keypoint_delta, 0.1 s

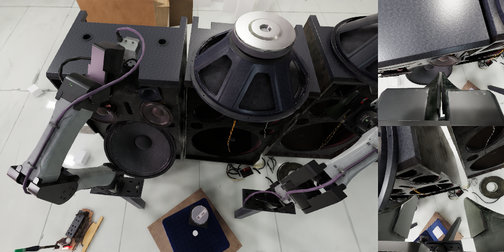R 526 594 372, 7 55 83, 87 38 -32, 87. L -167 537 464, 23 56 80, 96 1 -28, 0. Camera 1451, 2 88 48, 100 -2 0

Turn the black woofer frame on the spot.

R492500495497455512488481524 L526496494504468517504469516
